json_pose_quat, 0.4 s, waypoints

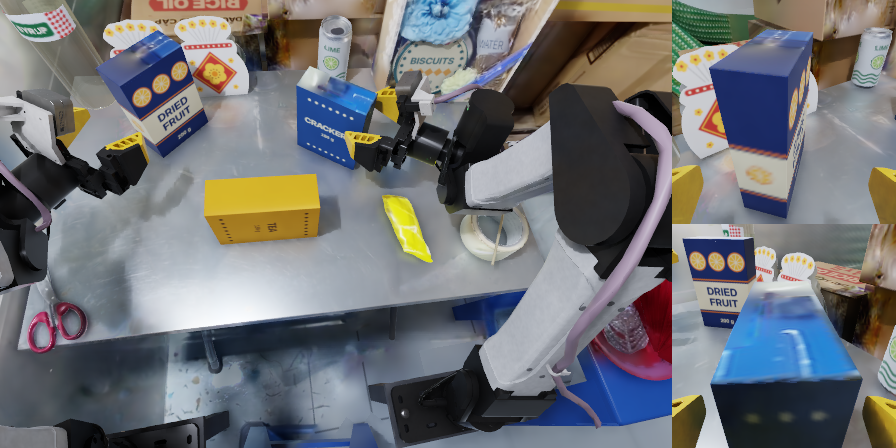R 428 -152 113, 59 81 -8, 81 -59 0, 81. L 424 218 133, 83 -53 -16, -54 -84 0, 86. Camera 59 -8 551, 40 -15 -91, -16 -98 9
{"right": {"position": [0.428, -0.152, 0.113], "rotation": [0.307, -0.655, -0.333, -0.605], "gripper": 0.081}, "left": {"position": [0.424, 0.218, 0.133], "rotation": [0.179, 0.732, -0.213, 0.622], "gripper": 0.086}}

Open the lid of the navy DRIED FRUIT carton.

{"right": {"position": [0.412, -0.171, 0.111], "rotation": [0.308, -0.653, -0.336, -0.605], "gripper": 0.082}, "left": {"position": [0.446, 0.242, 0.137], "rotation": [0.191, 0.714, -0.203, 0.643]}}
